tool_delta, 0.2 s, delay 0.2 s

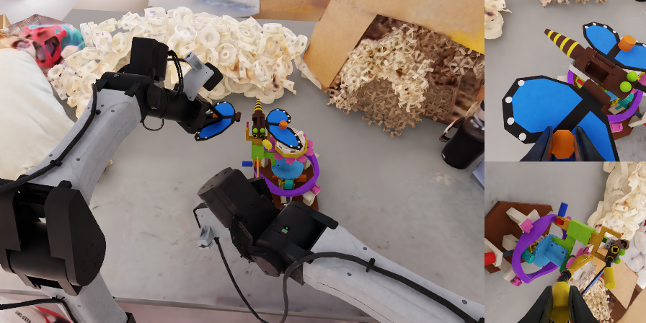R 19 519 335, -1 61 79, -31 -75 58, 12. L -59 493 523, 67 61 42, 61 -11 -79, 16. Camera 752, 0 78 62, 100 0 0

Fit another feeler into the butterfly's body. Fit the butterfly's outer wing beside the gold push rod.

R497521509494503504488 L498499502500499500484
